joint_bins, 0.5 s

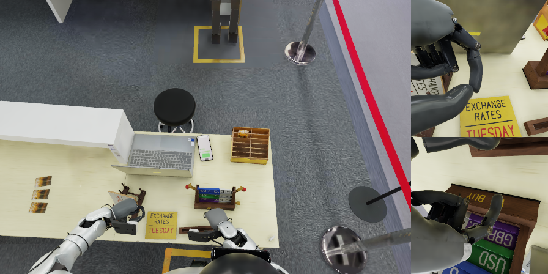R joints -17 4 49 -76 65 29 25, 310 50 85, 2 26 -97, 99 10 4, 54, tips 73 78 131, 71 133 146, 46 91 76, 21 106 83, 1 113 79. L joints -19 61 -49 -87 -8 -3 -35, 293 324 207, -20 -59 -78, -91 41 -7, 0, tips 58 -117 75, 55 -127 120, 32 -104 59, 13 -114 66, -8 -116 61. Camera 71 36 1385, 47 3 -88, 6 -100 0

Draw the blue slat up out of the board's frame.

100 134 98 94 103 176 131 123 127 131 126 128 128 128 128 128 128 128 128 128 128 128 128 128 128 128 128 128 128 128 0 128 128 128 128 128 128 128 128 128 128 128 128 128 128 128
